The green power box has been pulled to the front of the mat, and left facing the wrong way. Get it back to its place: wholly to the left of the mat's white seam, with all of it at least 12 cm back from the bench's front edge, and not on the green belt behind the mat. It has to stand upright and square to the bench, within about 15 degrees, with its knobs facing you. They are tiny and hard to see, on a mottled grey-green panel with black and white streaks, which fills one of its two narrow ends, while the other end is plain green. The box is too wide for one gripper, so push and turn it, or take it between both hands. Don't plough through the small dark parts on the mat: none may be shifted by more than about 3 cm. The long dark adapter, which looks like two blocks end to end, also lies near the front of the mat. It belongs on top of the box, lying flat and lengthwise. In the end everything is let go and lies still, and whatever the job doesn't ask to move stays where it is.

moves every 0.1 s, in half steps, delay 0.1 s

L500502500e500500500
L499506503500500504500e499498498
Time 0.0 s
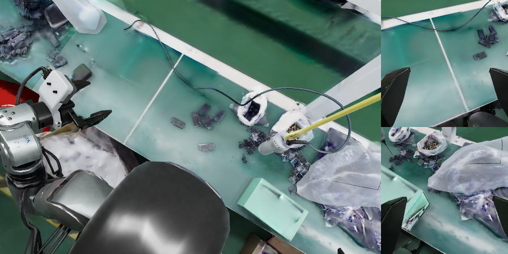C578 R583633218501557582600506495082e542616167 L450636296564559549563495423082e421634242

L497512506500502509500e497496499
L497518511502502515500e495494498
L496524514503504521500e494490497
L495530516505504525500e493488495
L496534518506506527500e492488493
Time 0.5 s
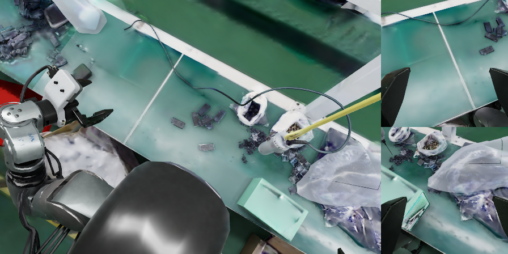C578 R583633218501557582600506495082e542616167 L449640298560564549563502422082e421633242

L500536521509508527500e492486493
L505538520510510529500e490484494
L508540518511512528500e489484493
L513542518512514525500e489482493
L518544515516514523500e490482490
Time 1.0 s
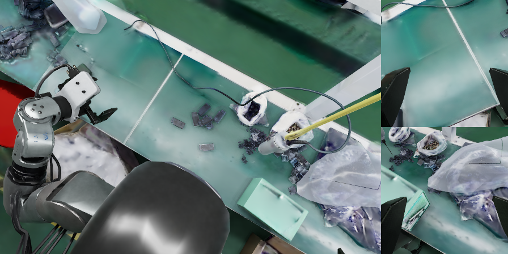C578 R583633218501557582600506495082e542616167 L449648302548572550556519419082e418630240

L525544511515516519500e490480490
L531544506518516515500e490480490
L537542500517516509500e490478490
L541540491518514504500e490478490
L544538484517512497500e490478490
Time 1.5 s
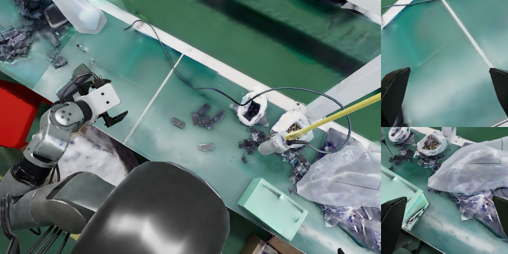C578 R583633218501557582600506495082e542616167 L454658303543572554544535417082e416625238

L545534474515508494500e491478489
L546530467512506489500e492478491
L542526460510500485500e492476491
L537522456508496482500e492476491
L530516451506490478500e492476491
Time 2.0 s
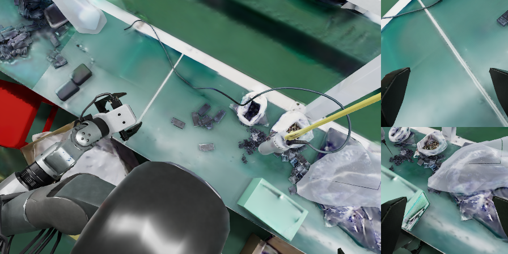C578 R583633218501557582600506495082e542616167 L462666297548565559544541420082e414620236

L523512448502486476500e494474490
L515508445499480478500e495476491
L506506446496476477500e495476491
L497504446494472481500e495476491
L488502447492470482500e496476493
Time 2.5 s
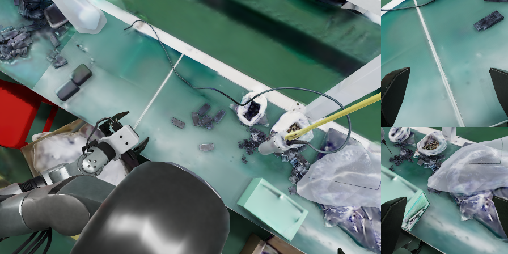C578 R584633218501557582600506495082e542616167 L465670286548557567560534428082e413615234

L482500448491468484500e496476493
L477500451489468485500e498478492
L474500455489468488500e499480494
L473500456488468491500e499482494
L472500458488472495500e498484497
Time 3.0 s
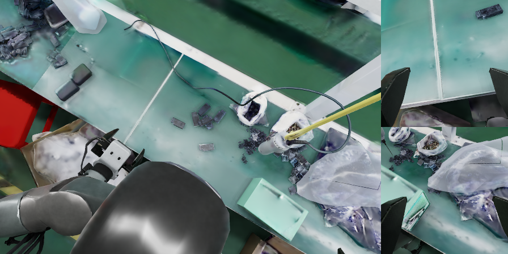C578 R584633218501557582600506495082e542616167 L459670276535557574579524444082e412610233

L474500462489474497500e500484496
L478500469489480497500e499488498
L484500472492484498500e501490497
L489500481493490499500e501492497
L497500486495494498500e501496497
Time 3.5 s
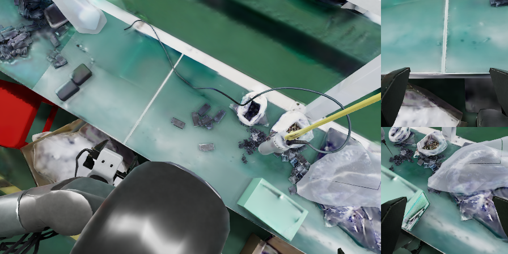C578 R584633218501557582600506495082e542616167 L455670271525561575587520454082e412608232

L500500491
L502498492
L502498492
L503498494
L502498495
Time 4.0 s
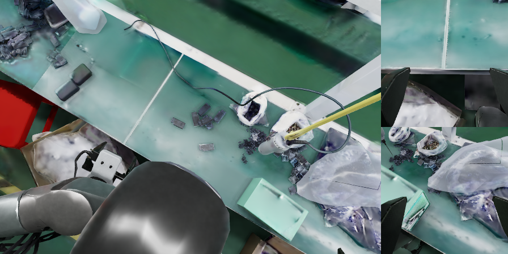C578 R584633218501557582600506495082e542616167 L454670270524562575587520456082e412607232

hold
hold
hold
hold
R496508500499492498500
R494516501497484499500
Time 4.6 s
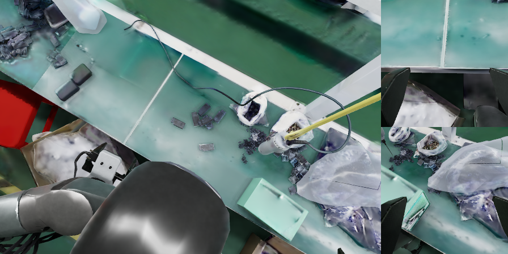C578 R583633218501557582600505496082e542616167 L454670270524562575588519456082e412607232

R488530502495472498494
R485538502495464498494e515484503
R480544502494458497493e520482507
R477546504495456496495
R477546504496454498493
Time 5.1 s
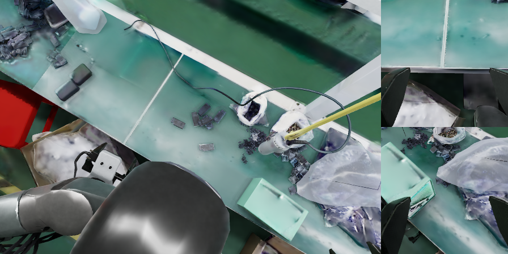C578 R581640219483561578598504518074e545614169 L454670270524562575588519456082e412607232

R479548500493454495495
R478550498493454495493
R478548501496454498495
R478548501498454497494
R477548497498456497500
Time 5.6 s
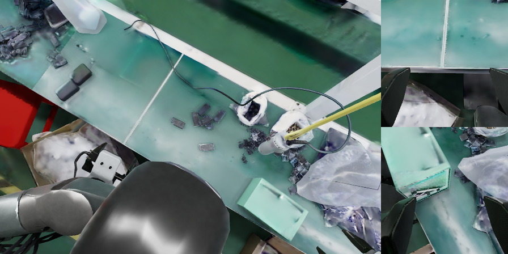C578 R577650220461565565586501551063e552612175 L454670270524562575588519456082e412607232

R476552495496458498493
R476554490495458496495
R477560488494466497495
R476564486492472498500
R485544486493484499500
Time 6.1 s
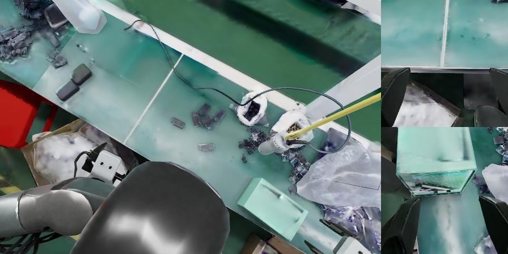C578 R571662222444567548563497577054e560612187 L454670270524562575588519456082e412607232

R489536488493490499500
R492532493496496500500
R494532501
R497526499496498498500
R501516497
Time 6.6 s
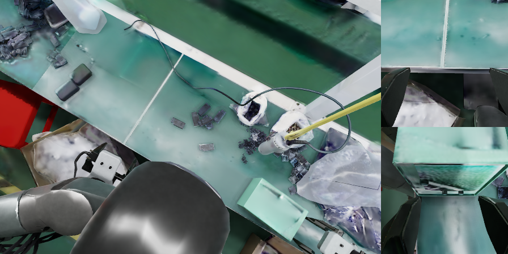C578 R568669222441567544559499581054e560617191 L454670270524562575588519456082e412607232

R501514497
R500514500
R498514501
R500512500
R498514501
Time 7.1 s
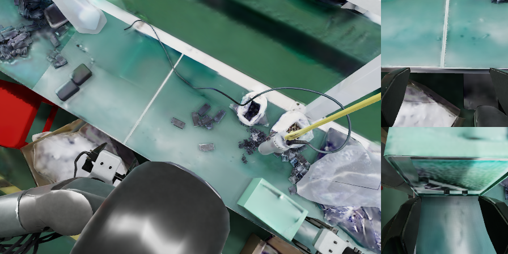C578 R567672222441568543559500581054e560619193 L454670270524562575588519456082e412607232

R500512500
R502508499
R503502498
R503500498
hold
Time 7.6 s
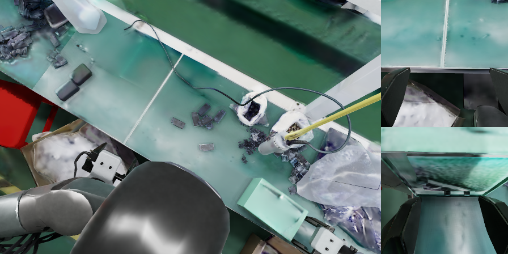C578 R567673223441568543559500581054e559621193 L454670270524562575588519456082e412607232

R503500498
R503500498
hold
hold
hold
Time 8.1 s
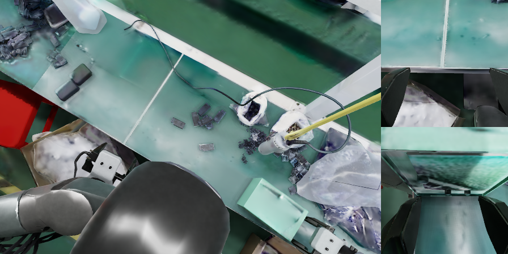C578 R567673222441568543559500581054e560620193 L454670270524562575588519456082e412607232

R496502505
R488504511
R480506514
R476508514
R471506518500494504500
R463504523503490505500
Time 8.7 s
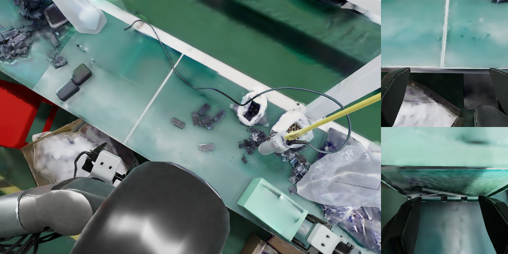C578 R566674224443570542560500580054e560617192 L454670270524562575588519456082e412607232

R452502534506486510500
R441500542510480513500
R441500542510478513500
R442500540509478511500
R442500540510478513500
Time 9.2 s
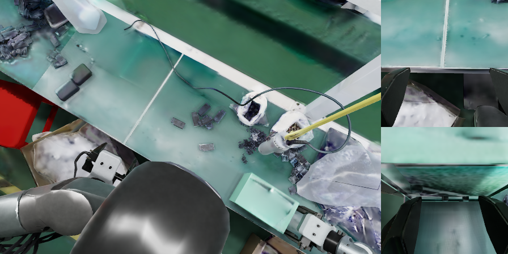C578 R560674230438568538553500585054e561616193 L454670270524562575588519456082e412607232

R439498539510478513500
R438498537510478513500
R440498536507480512500
R436496534508484514500
R434496530510490513500
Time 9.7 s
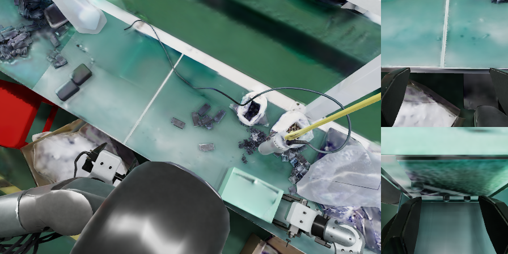C578 R553675235431565532543501590054e561617195 L454670270524562575588519456082e412607232

R433494528510496513500
R433494528510498513500
R433494528510500513500
R433492531511500515500
R432490529511498515500
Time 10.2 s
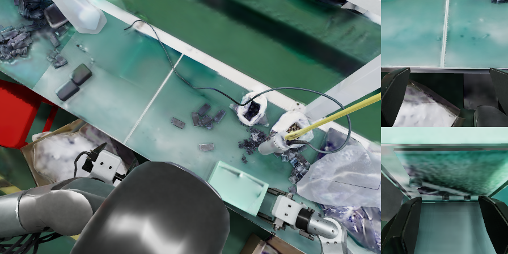C578 R544675239429562534545501589054e561617194 L454670270524562575588519456082e412607232

R435490528511498515500
R434488530511498515500
R433488531511496515500
R430486530511496515500
R430486530512496514500
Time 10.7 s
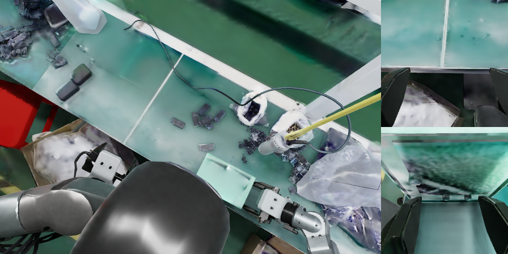C578 R535676243428558537547502588054e561618194 L454670270524562575588519456082e412607232

R431486532512498514500
R431486532512498514500
R431484532511496515500
R433482531511496515500
R500500500500500500500
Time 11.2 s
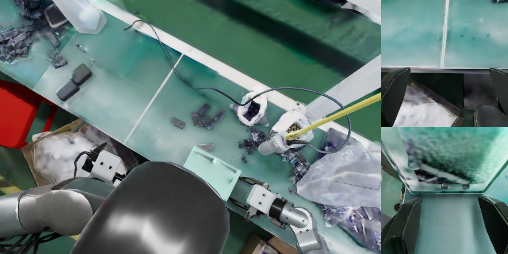C578 R529677246427556540548501587053e560620194 L454670270524562575588519456082e412607232

R500500500500500500500
R504494500
R486494512505498504500
R494494506
R494494506
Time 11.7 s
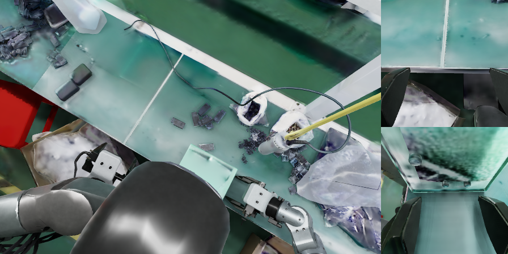C578 R528677247427556540549502587053e559621194 L454670270524562575588519456082e412607232

R492494507
R492494507
R493494504
R495496503
hold
hold
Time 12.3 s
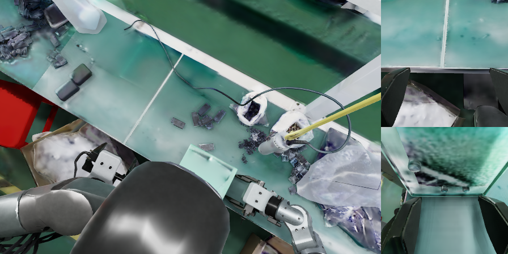C578 R527676247426555540548501588053e559622194 L454670270524562575588519456082e412607232

hold
R493490504507500508500
R484482509512498516500
R481474511517498522500
R482472513517500522500
R470476517514502517500
